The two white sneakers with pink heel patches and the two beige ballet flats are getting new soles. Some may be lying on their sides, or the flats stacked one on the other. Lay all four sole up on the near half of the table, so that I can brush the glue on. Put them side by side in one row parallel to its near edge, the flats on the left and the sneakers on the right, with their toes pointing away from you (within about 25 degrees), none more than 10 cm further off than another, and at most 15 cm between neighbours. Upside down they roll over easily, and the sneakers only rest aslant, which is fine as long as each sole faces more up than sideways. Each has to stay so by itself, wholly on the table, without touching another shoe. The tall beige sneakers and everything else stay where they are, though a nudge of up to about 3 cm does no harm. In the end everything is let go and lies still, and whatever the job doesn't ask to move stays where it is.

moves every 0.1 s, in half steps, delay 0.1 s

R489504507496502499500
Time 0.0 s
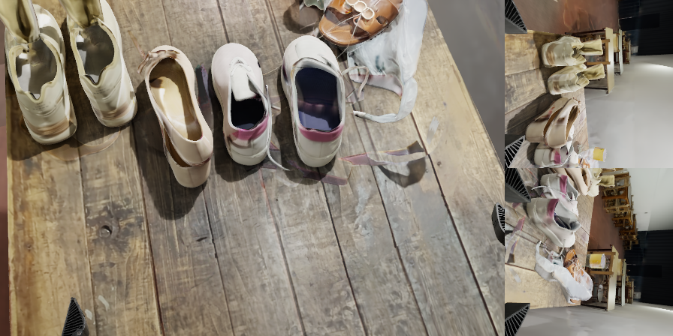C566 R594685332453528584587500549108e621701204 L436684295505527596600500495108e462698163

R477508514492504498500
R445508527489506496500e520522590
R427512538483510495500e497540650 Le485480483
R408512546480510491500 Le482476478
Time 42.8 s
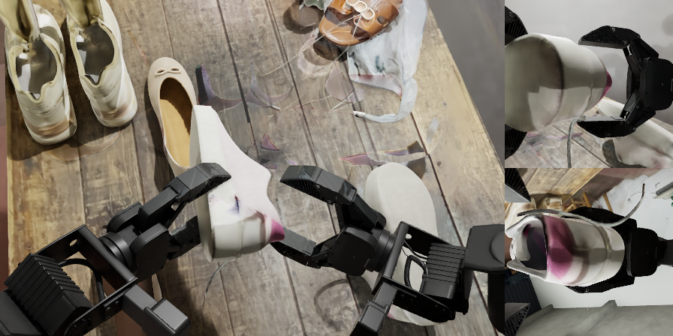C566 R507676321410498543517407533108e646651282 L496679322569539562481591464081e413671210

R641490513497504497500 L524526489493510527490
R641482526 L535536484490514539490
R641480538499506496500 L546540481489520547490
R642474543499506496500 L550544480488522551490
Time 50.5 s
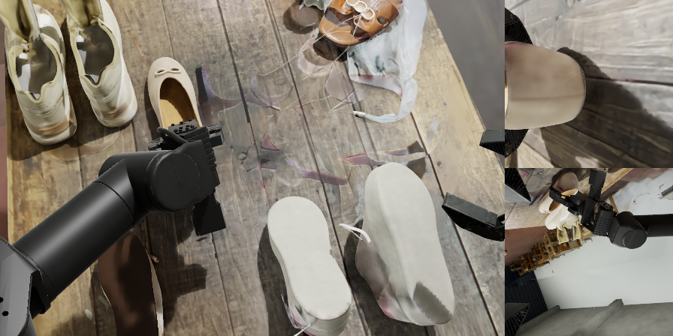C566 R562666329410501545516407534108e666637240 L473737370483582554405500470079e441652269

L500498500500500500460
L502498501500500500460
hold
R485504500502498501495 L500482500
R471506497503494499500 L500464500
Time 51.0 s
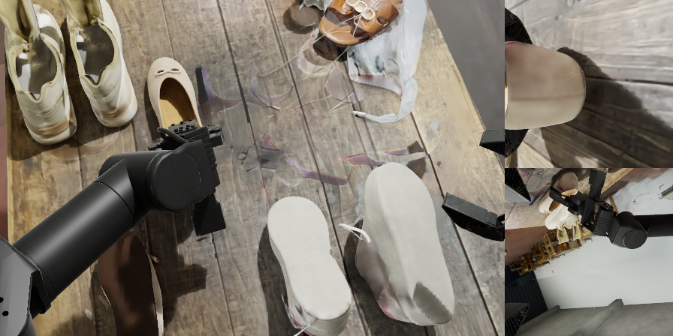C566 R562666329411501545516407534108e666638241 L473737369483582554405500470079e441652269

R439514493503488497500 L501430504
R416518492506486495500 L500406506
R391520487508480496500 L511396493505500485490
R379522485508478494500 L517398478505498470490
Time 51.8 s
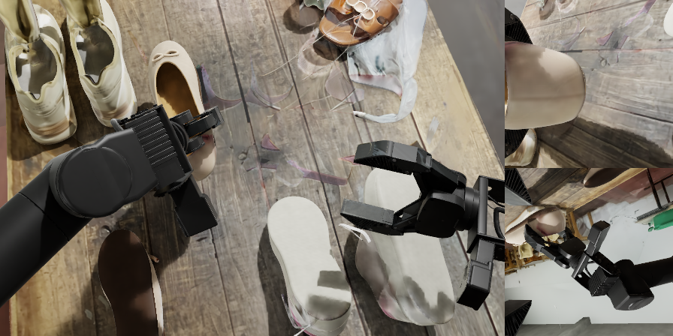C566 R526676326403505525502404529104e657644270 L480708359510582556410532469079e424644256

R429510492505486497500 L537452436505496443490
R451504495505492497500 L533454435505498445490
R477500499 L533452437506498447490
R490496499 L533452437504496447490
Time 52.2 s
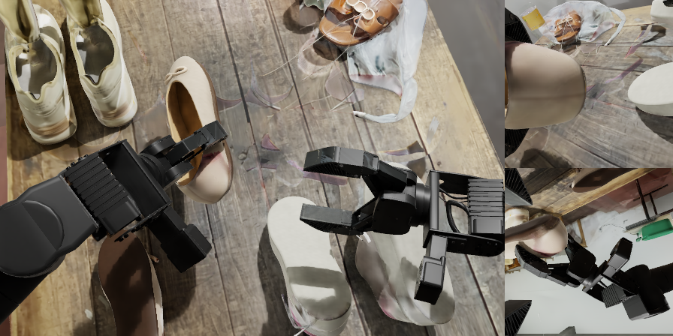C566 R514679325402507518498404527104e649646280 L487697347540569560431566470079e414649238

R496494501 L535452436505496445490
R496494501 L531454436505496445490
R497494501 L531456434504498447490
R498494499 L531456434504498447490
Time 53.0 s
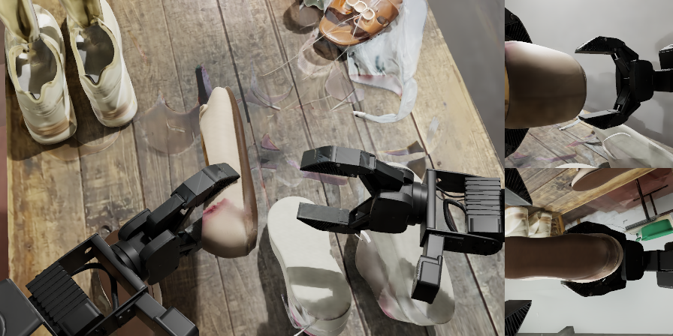C566 R513678325402507518498403526104e649646281 L500678323573521566496597475079e407650212

L507496485499500489490
L502502494
hold
hold
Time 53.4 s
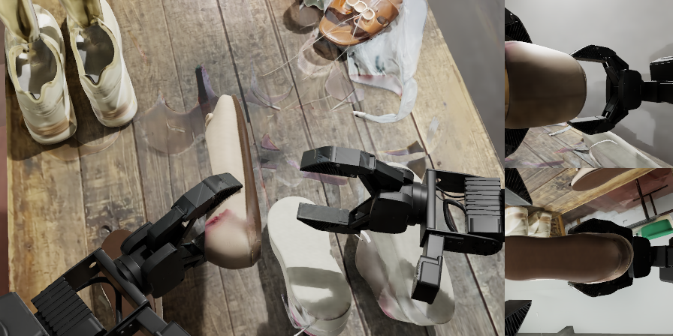C566 R513678325402507518498403526104e648646281 L502677320574516566502597475079e407649210

hold
R485502502499502502500
R471502506501504504500
R441506507499504504500
R420508513499506504500
R417504510
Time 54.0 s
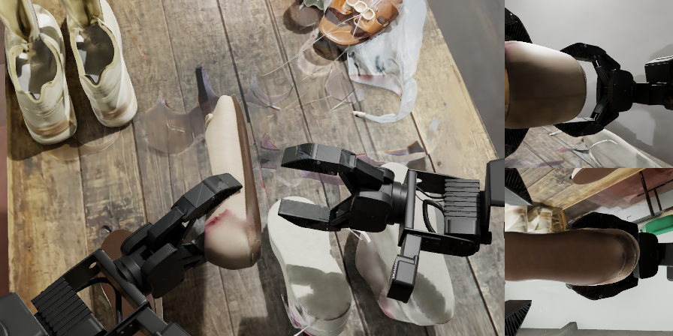C566 R505678327402505521500403525104e644648286 L502677320574516566502597475079e407649210

R427506511
R448506511
R463504509
R483504507498500499460
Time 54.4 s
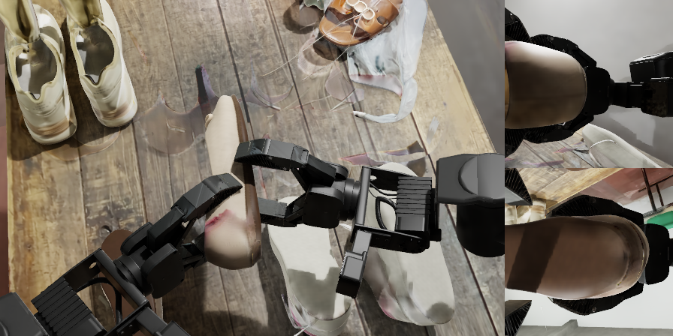C566 R492678329402504521502403525104e634650294 L502677320574516566502597475079e407649210

R497504503498500499460
R502504501499502502460
R502504501499502502460
R501502503500500500460
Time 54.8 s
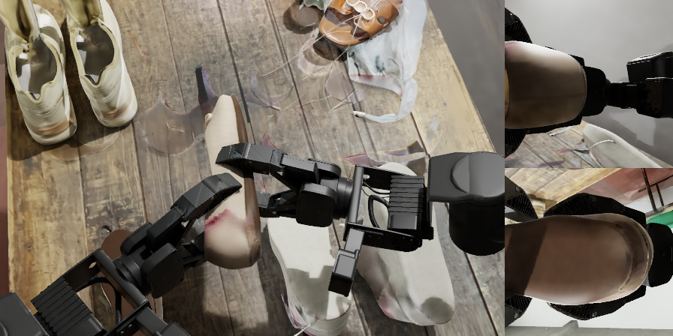C566 R490679329402504521502403525074e632651295 L502677320574516566502597475079e407649210

R501502503500500500460
R501502503500500500460
hold
hold
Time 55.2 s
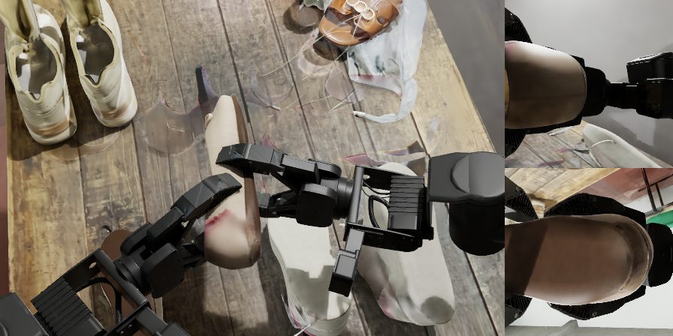C566 R490679329402504521502403525074e632651295 L502677320574516566502597475079e407649210

L500500500500500500530
L501500498500500500530
L490498491500500500527
L479496481500500500514
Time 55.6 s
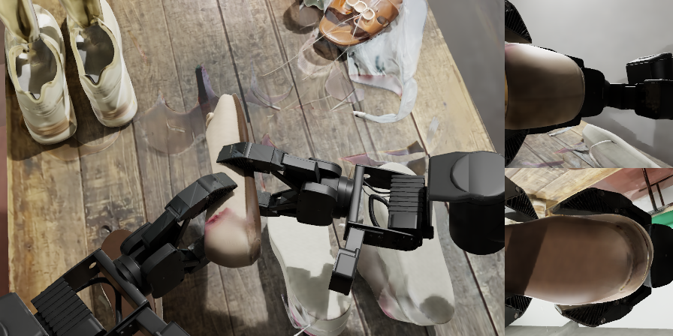C566 R490679330402504521502403525074e632651295 L501677320574515566502597475099e407649209

L459492464
L446490452
R500506494501498492490 L421486444
R499514489502498486490 L408480439
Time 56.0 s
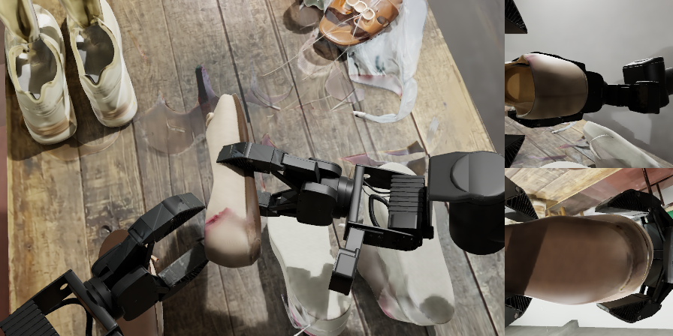C566 R490680329402505521500403525074e632650295 L493674311574515565503597475108e407644199

R499526483508494473490 L391476455
R500542475513490460490 L387470466
R499546470516488450490 L395470479
R498550466515486446490 L411474484e507474483
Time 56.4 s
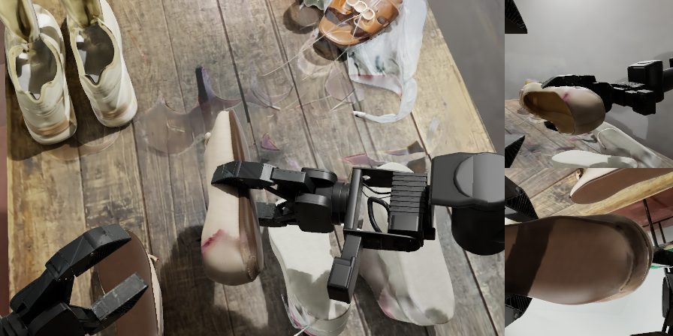C566 R491688325405528517476405520074e632647296 L473669302575515565503597474108e409636186

R496550461517484447490 L436482490e504478493
R495550463517484447490 L456492494
R495552463516484444490 L480498496
R493552462517484445490 L490498499
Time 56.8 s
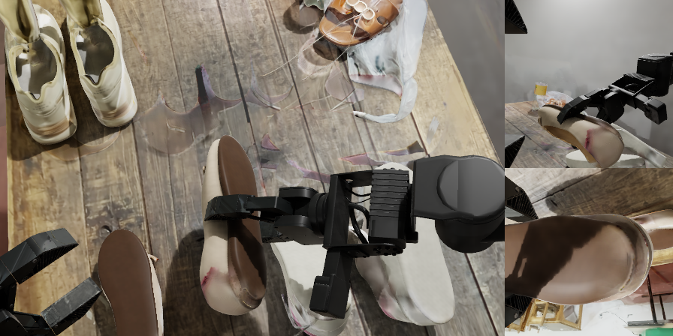C566 R491701318423562512438422507074e624639300 L462666300574515566503597475108e410633184

R493552462517484445490 L498500499
R496556461517484445490
R496556465517484445490
R496558465516484442490e362454513
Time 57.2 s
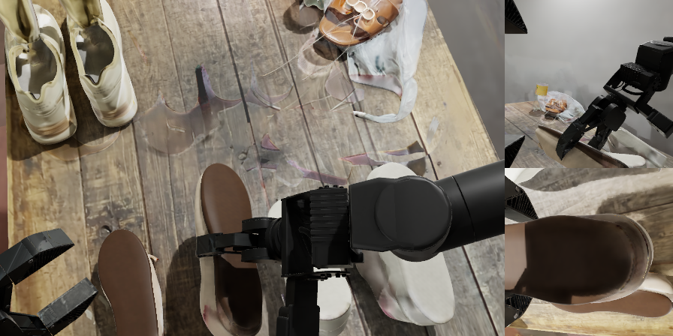C566 R491714310452587514412453491074e605631307 L461666299574515566503597475108e410633184

R494550471514486448490e365464501
R495544475514488454490
R497534482511492466490
R496522486507494477490
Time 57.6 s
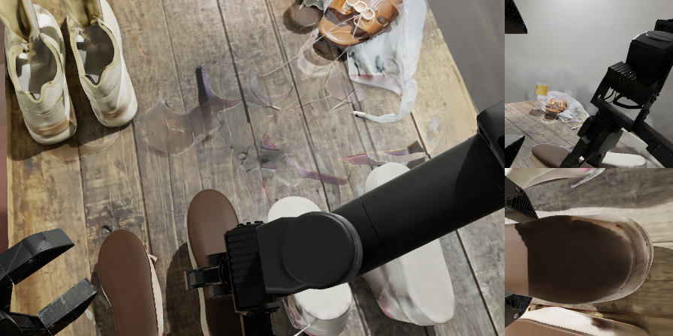C566 R491724304484597520403488480074e582626307 L461666299574515566503597475108e410633184

R499508497504498489490e478512497
Re499514502
hold
hold
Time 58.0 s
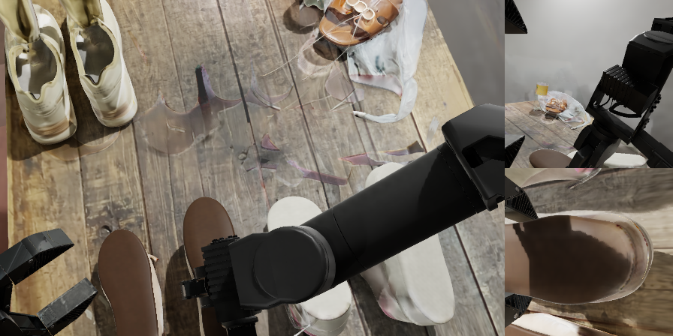C566 R491726302491597521403496478074e575628307 L461666299574515566502597475108e410633184

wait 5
R500514500502498501490
R501526498
R504542495
R502548492502500501490e499546504
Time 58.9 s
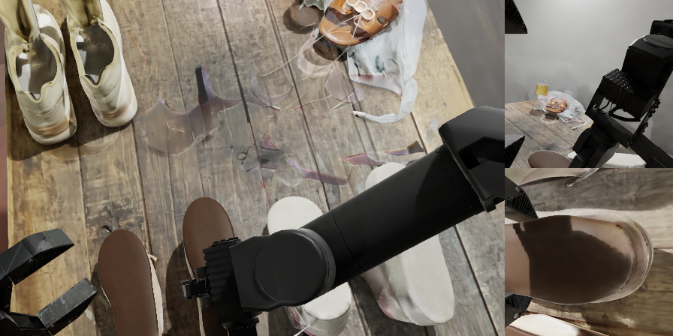C566 R491729303490597522403495477074e575630307 L461666299574515566502597475108e410633184

R504542495e503548505
R504536489
R499522496
R501518498
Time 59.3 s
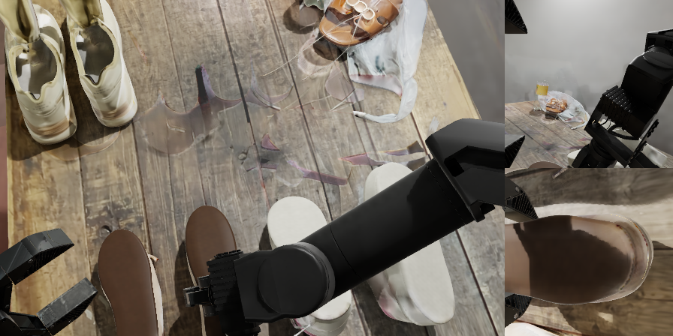C566 R491736302490597523403495477074e575636307 L461666299574515566502597475108e410633184

R501510498500498500523e506522502
R501504498500498500523e508518502
R501502496500500500521
R501502498500500500509
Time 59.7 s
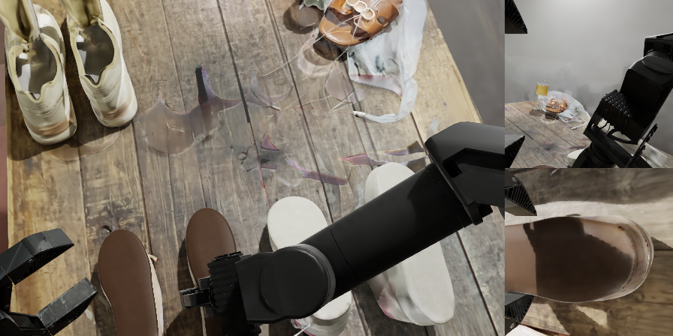C566 R491737302489597524403495477090e576639307 L461666299574515566502597475108e410633184

R501502496
R501504496
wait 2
R504486495
R505470491
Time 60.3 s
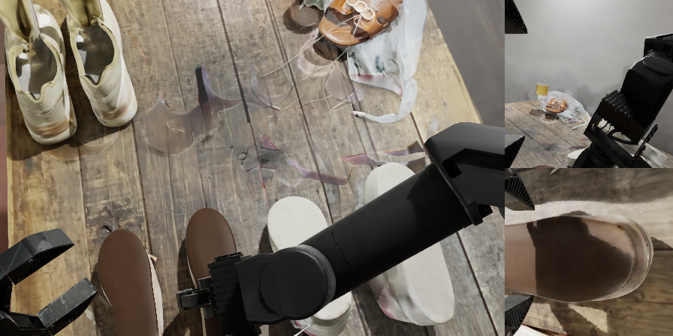C566 R491737302489597524403495477096e576639307 L461666299574515566502597475108e410633184

R506430489
R505402483
R503388484e527460502
R502388486e525460500
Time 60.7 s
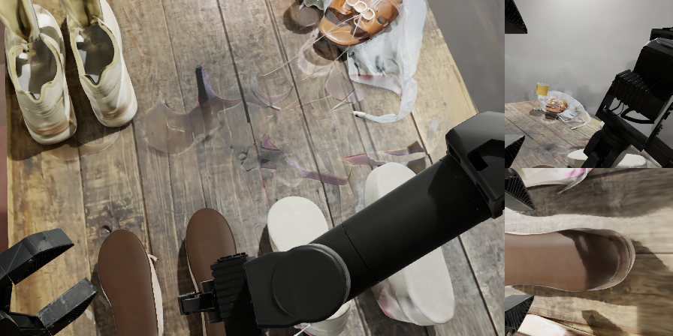C566 R493724298490597523403496477096e579633308 L461666299574515566502597475108e410633184

R506410495501502504500
R508430507500504506500
R538452525496512511500
R564460537494520519500
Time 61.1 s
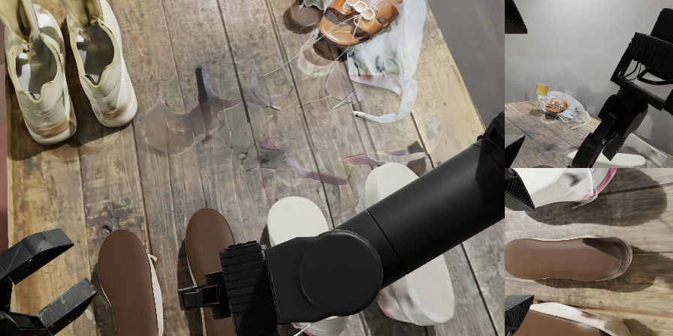C566 R496708297488597522402493479096e588627307 L461666299574515566502597475108e410633184

R588470547491526522513
R596476547490528526513
R592482546490528524510
R586486540491526520505
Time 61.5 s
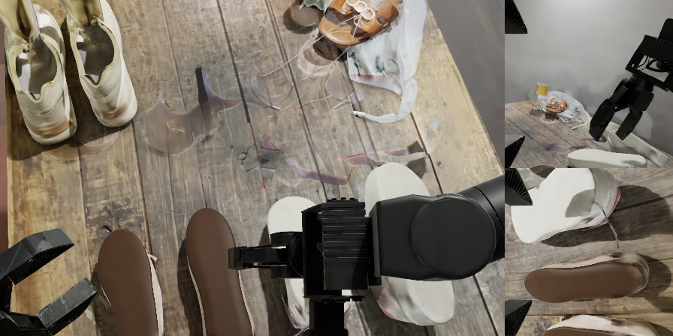C566 R512703306476595519403476497106e614629304 L461666299574515566502597475108e410633184

R561490528493518515500
R540494519495512509500
R518496510498504506500
R505498504
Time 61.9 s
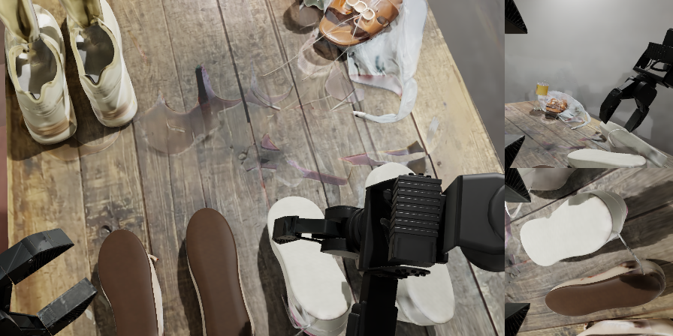C566 R523701311469593519406467509108e631632297 L461666299574515566502597475108e410633184

hold
hold
hold
hold
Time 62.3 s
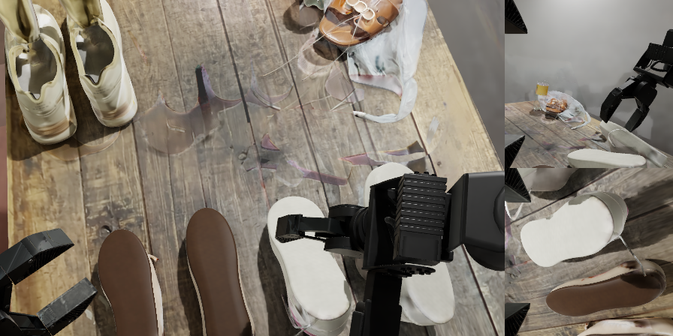C566 R524701311469593518406467509108e632632296 L461666299574515566502597475108e410633184

hold
hold
hold
hold
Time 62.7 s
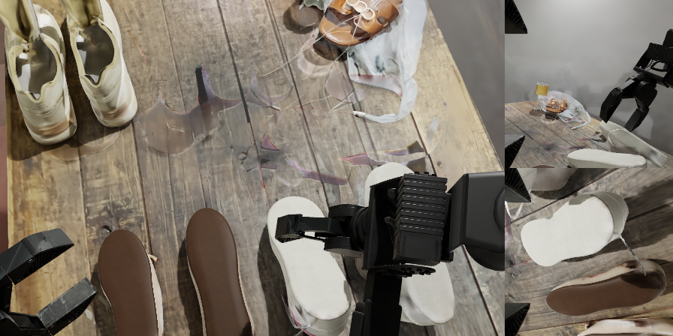C566 R524701311468593519406466509108e632632296 L461666299574515566502597475108e410633184

hold
hold
hold
hold
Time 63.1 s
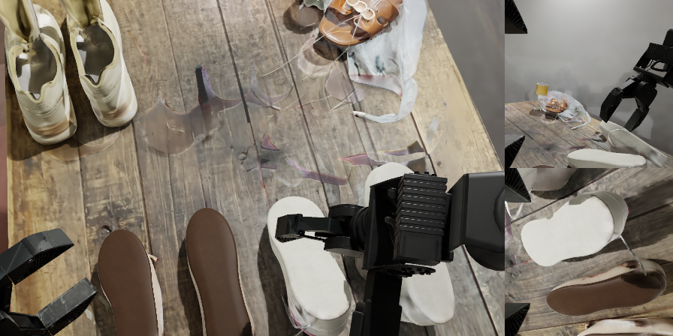C566 R524701312468593519406466509108e632632296 L461666299574515566502597475108e410633184

hold
hold
hold
hold
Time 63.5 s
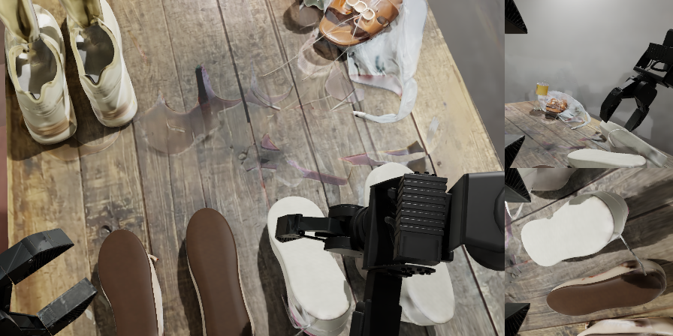C566 R524701312468593519406466509108e632632296 L461666299574515566502597475108e410633184

done
